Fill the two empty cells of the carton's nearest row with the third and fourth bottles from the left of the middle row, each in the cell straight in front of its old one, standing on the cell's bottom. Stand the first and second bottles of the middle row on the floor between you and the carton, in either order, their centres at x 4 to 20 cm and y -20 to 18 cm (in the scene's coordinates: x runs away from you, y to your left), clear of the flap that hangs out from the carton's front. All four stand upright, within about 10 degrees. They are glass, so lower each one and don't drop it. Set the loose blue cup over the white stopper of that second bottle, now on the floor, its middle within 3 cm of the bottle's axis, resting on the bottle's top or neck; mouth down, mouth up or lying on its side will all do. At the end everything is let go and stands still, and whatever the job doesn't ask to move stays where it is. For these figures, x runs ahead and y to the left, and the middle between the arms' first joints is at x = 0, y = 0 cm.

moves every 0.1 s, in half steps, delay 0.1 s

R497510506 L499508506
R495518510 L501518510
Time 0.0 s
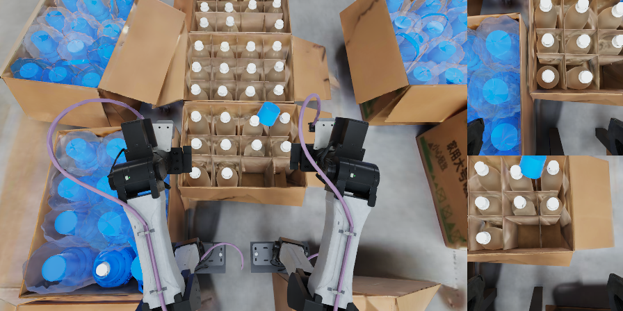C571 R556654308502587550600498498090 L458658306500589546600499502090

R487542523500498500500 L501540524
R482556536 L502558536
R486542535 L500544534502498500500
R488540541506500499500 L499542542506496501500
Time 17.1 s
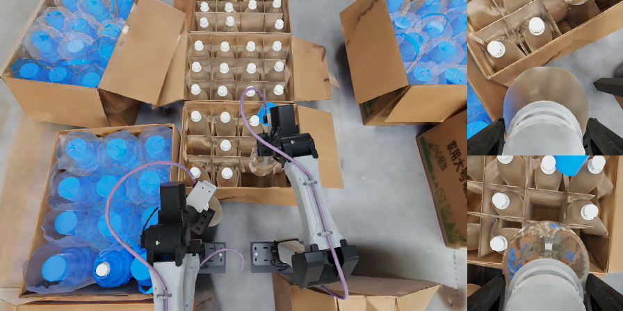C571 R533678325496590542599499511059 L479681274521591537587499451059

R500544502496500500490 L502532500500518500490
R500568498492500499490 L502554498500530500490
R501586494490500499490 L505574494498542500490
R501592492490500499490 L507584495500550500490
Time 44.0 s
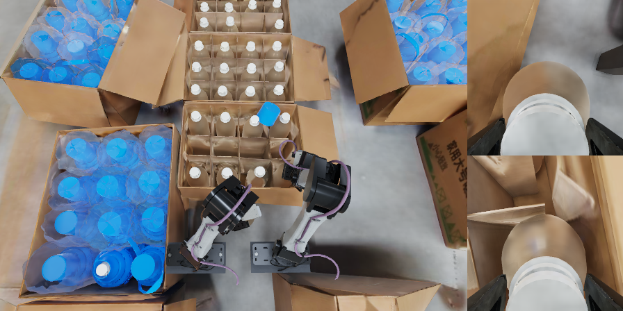C571 R570756323508590542598500482057 L515762274539591514529502404058

R492528481 L508512485493504493490
R492528481 L506514483493504493490
R494530479 L502516480492504495490
R494524479494500501490 L502510478490506495490
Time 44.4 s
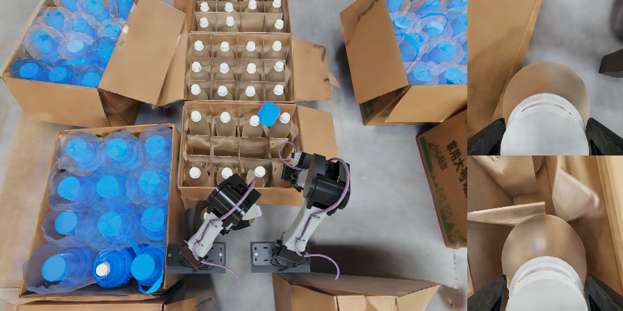C571 R570759323508590543598500482057 L516764275539591515529503404058

R494518479494500501490 L504504480490504495490
R492514483 L504500480492504495490
R492512483 L504500480492506495490
R494512483 L502502478490506495490
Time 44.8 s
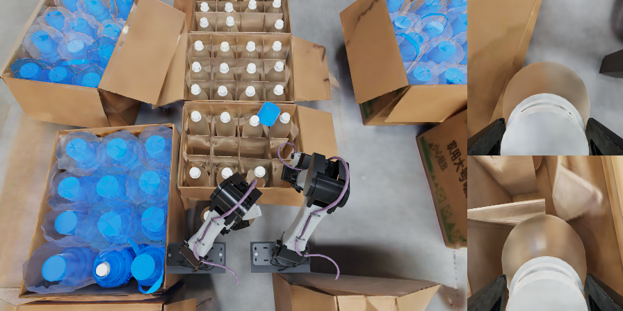C571 R570760323508590542598500482057 L516765276540590515529503404058

R494512481 L500502478490504497490
R494512483 L499502476490504497490
R494508485 L498502480492504499490
R495506489 L498502486494502499490
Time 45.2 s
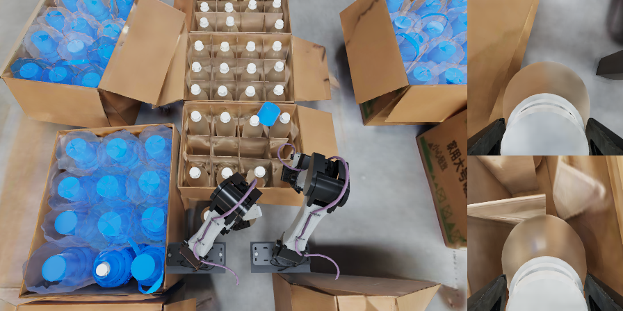C571 R570761322508591541598500482057 L517765275542590513528501404058

R499502494 L497502492
L495504493
L496502496
L496502498
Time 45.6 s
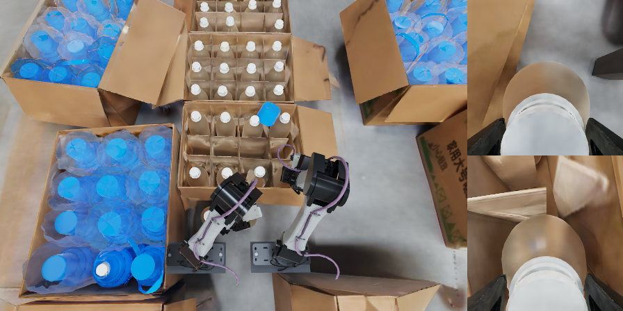C571 R569761321507591541598500482057 L517765274543590512527499404058

hold
hold
hold
R500500498500500500534 L500500500500500500532
R500500498500500500534 L500500500500500500532
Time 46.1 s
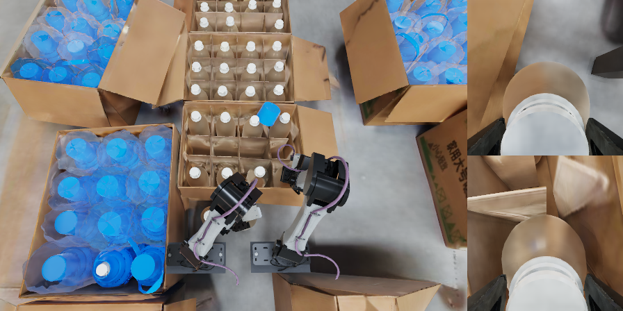C571 R569761321507591541598500482059 L517765273542590511527499404060

R500500498500500500529 L498500500500500500527
R497504490 L492504499
R495506487494500501500 L490504497499498506500
R495506487494500501500 L490506497499498506500
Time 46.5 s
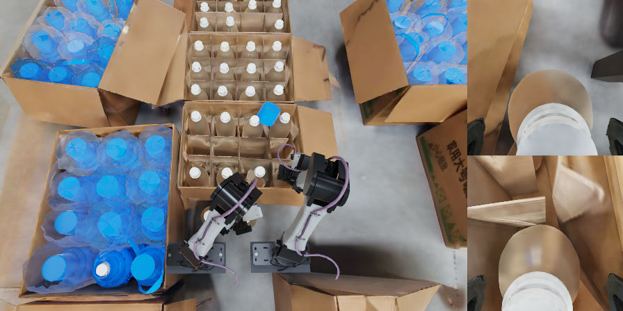C571 R570760323508590543598499482089 L518764274545589511527499404089

R495506487494500501500 L490506497497498506500
R497498488494500501500 L490494497497498506500
R499490490 L492482497
R501476494 L496460502
